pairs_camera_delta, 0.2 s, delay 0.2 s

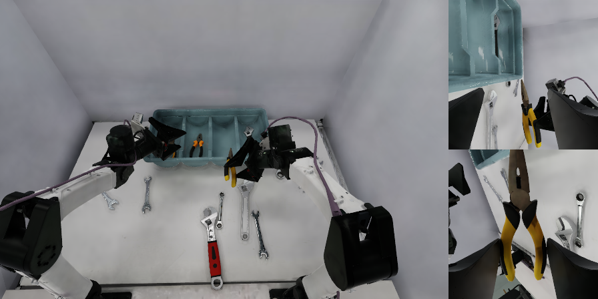R 31 65 742, -71 8 70, 56 66 49, 57. L -158 -34 779, 62 -45 64, 35 -56 -75, 82. Camera 799, 0 -62 -79

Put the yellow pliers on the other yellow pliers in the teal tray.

R: position x=-74 y=-29 z=-38 rotation rx=+8.4 ry=-23.9 rz=+12.4 grip=-41 | L: position x=+0 y=+46 z=-26 rotation rx=-1.8 ry=+16.5 rz=-11.2 grip=+1
